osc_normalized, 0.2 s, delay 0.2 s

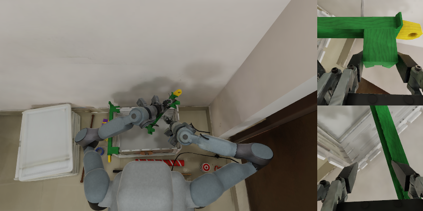R 433 -104 418, 58 26 -77, 34 78 52, 60. L 490 -130 556, 49 -64 -58, 37 -45 81, 46. Camera 65 -25 1568, 37 -1 -93, 0 -100 2

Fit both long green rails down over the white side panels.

[-0.044, -0.125, -0.041, 0.155, 0.060, -0.147, -0.19, -0.142, -0.049, 0.021, 0.083, -0.134, -0.127, 0.99]
